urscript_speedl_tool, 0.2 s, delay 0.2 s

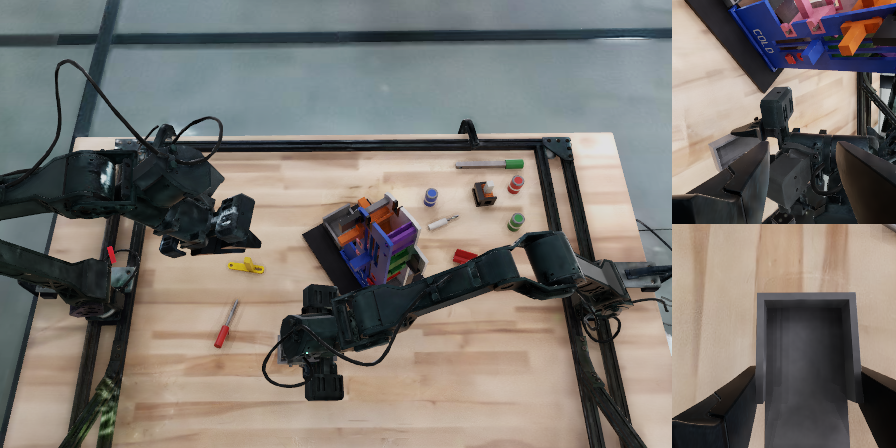R -66 967 216, -48 88 3, -4 -5 100, 50. L -142 750 321, 67 74 -5, 73 -67 -12, 35. Camera 1041, -1 90 43, 100 1 0

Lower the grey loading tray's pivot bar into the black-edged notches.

speedl(in_tool([0.012, 0.008, -0.023, -0.14, 0.06, 0.15]), a=5) # right
rq_move(228) # right
speedl(in_tool([-0.029, 0.059, 0.008, -0.07, -0.10, 0.16]), a=5) # left
rq_move(143) # left
